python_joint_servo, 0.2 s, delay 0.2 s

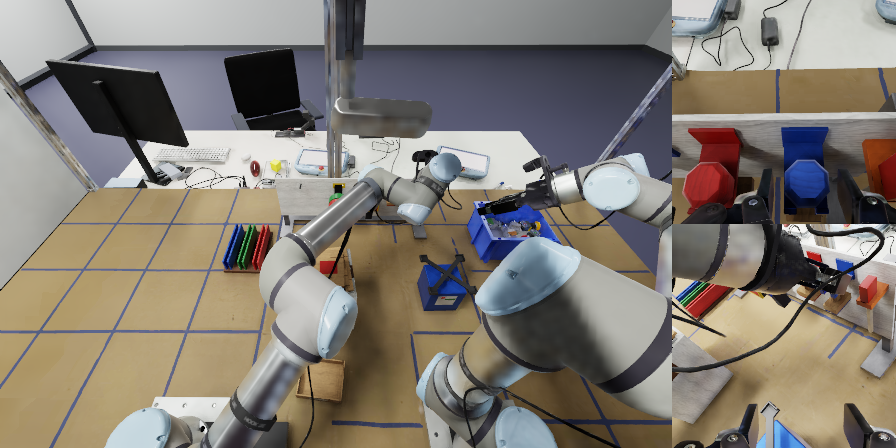R joints 46 -91 98 -80 -45 272, 528 -431 349, 33 67 -67, 67 -67 -33, 63. L joints -131 -150 -29 -59 114 -34, 724 -284 251, 63 0 -77, 0 -100 1, 46. Camera -70 -12 926, 68 1 -73, 0 -100 0
right.servo_j([0.804, -1.587, 1.716, -1.392, -0.783, 4.748])
right.gripper.move(0.063)
left.servo_j([-2.283, -2.626, -0.500, -1.035, 1.991, -0.590])
left.gripper.move(0.046)

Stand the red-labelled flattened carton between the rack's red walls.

left.servo_j([-2.302, -2.548, -0.574, -1.046, 2.001, -0.607])
